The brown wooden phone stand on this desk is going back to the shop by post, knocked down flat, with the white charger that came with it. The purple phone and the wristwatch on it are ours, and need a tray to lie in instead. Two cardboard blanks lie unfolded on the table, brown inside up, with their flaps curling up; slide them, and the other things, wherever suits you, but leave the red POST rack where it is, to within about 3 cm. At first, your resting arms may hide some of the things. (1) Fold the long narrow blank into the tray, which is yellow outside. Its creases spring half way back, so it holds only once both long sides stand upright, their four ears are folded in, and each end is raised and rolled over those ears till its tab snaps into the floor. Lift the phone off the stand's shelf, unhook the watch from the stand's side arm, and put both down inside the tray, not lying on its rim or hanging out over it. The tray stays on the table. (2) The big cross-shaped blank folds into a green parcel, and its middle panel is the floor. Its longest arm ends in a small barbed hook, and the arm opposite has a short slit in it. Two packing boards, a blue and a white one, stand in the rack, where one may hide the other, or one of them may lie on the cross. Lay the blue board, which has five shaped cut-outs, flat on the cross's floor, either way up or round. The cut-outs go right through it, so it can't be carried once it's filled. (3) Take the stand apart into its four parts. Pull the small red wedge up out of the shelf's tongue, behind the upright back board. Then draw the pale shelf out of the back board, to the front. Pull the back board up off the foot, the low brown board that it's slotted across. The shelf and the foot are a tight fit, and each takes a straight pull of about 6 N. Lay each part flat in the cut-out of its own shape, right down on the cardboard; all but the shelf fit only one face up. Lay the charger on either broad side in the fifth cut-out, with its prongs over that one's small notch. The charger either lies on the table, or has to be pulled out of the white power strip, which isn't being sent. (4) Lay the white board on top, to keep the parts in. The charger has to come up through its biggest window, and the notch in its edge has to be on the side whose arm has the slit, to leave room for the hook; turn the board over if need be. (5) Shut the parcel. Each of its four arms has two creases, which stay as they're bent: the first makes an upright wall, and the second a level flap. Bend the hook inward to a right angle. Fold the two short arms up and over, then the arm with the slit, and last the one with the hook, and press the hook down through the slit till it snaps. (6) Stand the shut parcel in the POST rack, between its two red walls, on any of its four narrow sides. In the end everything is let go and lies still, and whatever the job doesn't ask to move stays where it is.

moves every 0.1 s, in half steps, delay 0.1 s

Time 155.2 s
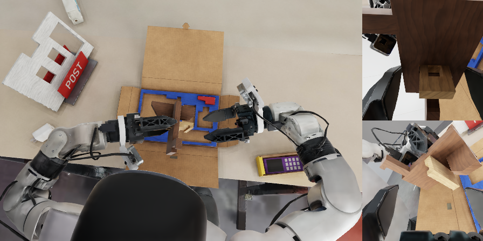C573 R509636287402512486498569572074e562614251 L494640290597521516478597508064e419636251

L500492500530520499490
L500492498530518497490
L500492500528518497490
L500492500528518497490
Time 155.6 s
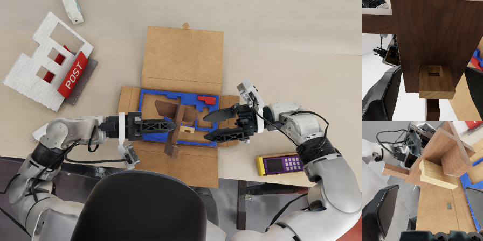C573 R509636287402512486498569572074e562614251 L494639289598518507480594529064e421636255

L500490500530518499490
L500492500530518499490
L500492502530518497490
L500492502528518497490
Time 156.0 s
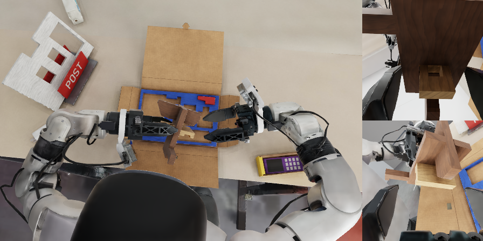C573 R509636287402512486498569572074e562614251 L495638288598518498485587548064e423637258

L500492502528518499490
L500490502528518499490
L502490502530518497490
L502492498530518497490
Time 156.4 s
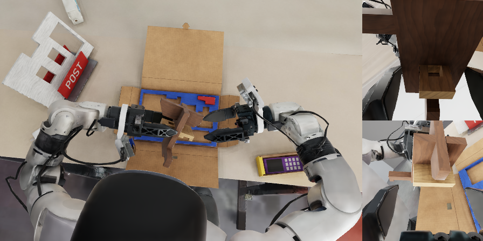C573 R509636287402512486498569572074e562614251 L495636288598519489492577563064e424636262

L502494500520512499490
L500494502510506498490
L500494502
L499494504
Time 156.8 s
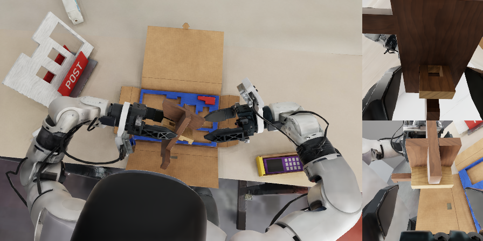C573 R509636287402512486498569572074e562614251 L496636287597520484497570571064e425635263

L499494506
L499494506
L501496504
hold
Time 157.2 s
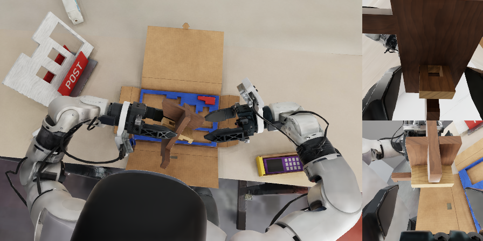C573 R509636287402512486498569572074e562614251 L496636288597520484497570571064e425635264

hold
hold
hold
R473506496
R446510493503500504500
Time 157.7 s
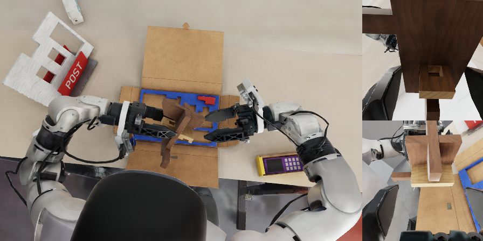C573 R509636288402512486498569572074e562614251 L496636288597519485498570571064e425635264

R438508490
R448502492
R467498495 Le490488500
R479498495 Le488486500
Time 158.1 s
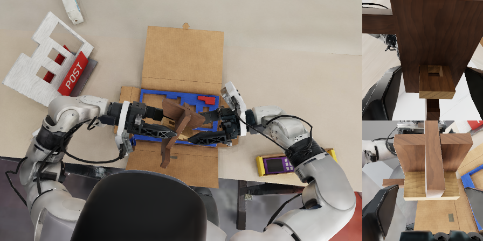C573 R500638286402511486498568573074e561617252 L496636288597519485497570572064e425634264

R489496498
R493496497 L502496498
R496496499500500500463
R496496499500500500463
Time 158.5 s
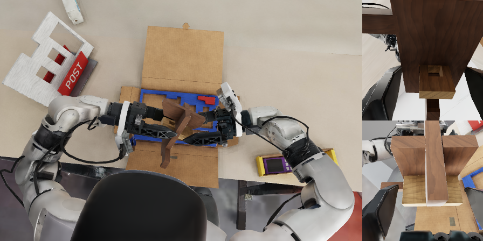C573 R498638286401511487498568573067e561617252 L496636288597519484498570571064e423633264

R498498498500500500476
R500498498500500500478
R500498498500500500478
R500498498500500500478
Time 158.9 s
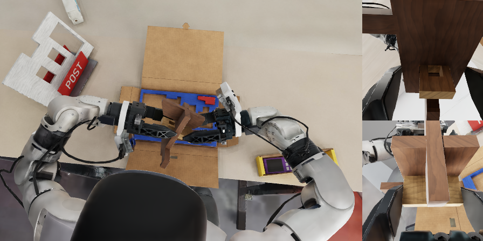C573 R498638286401511487498568573059e561617252 L495636288597519485498570571064e423633264

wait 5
R504506499498500498490 L499500504502498500490
R506510499 L497498509502496500490
R510516498495502495490 L496496513504494499490
R514522498495502493490 L496496515504494499490
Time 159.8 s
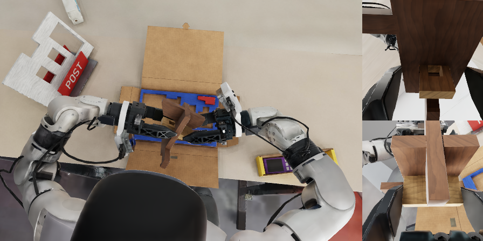C573 R498638286401511487498568573059e561617251 L495635288597519485498570571064e423633264

R515522495495502493490 L490494516504494499490
R519522495495500493490 L486492516504494499490e486482500
R521520492495500495490 L483490517e484478501
R521520492497500494490 L486488514
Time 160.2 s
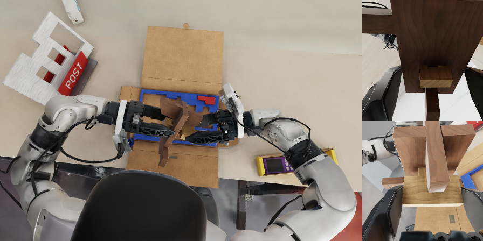C573 R500639286401512488499569572059e561617251 L494635289597520486496569572064e422631263

R519516491 L487486510
R519516491 L486486512
R519518491 L486486512
R519518493 L484486515
